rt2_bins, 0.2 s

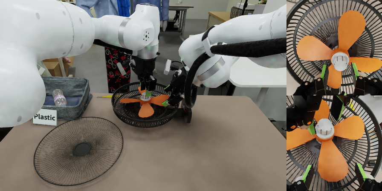R 615 -97 112, 25 60 -76, 97 -18 17, 88. L 607 -10 151, 0 0 -100, 91 42 0, 52. Camera -50 3 570, 83 0 -56, 1 -100 2

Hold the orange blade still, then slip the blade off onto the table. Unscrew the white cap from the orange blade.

0 127 131 120 128 127 126 0 129 129 125 128 128 136 102
